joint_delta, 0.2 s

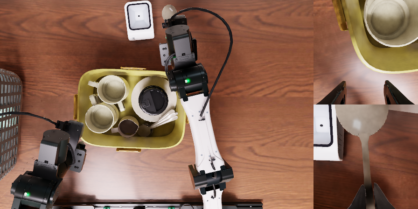R joints 14 145 145 -59 3 4, 591 -115 151, 50 8 -86, 16 -99 0, 9. L joints -14 84 77 -70 1 2, 288 174 204, 20 -6 -98, -27 -96 0, 37. Camera 458 -52 1018, -7 -1 -100, 1 -100 1

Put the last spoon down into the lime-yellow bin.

R520392498451536373491 L500500500500500500501
